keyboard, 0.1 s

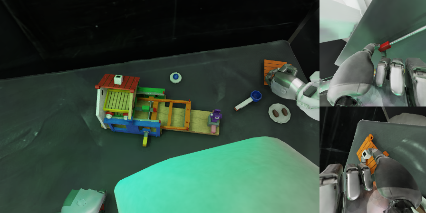R 449 766 492, 26 37 89, 96 1 -28, 18, tips -44 -81 196, -43 -107 197, -25 -78 97, -5 -81 91, 14 -86 82. L -168 761 26, 5 100 -1, -16 2 99, 13, tips -43 83 192, -43 105 193, -27 76 99, -5 78 94, 13 84 84. Camera 799, 0 91 42, 100 0 0

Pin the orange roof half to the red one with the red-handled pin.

R> r1 x16 L> x13
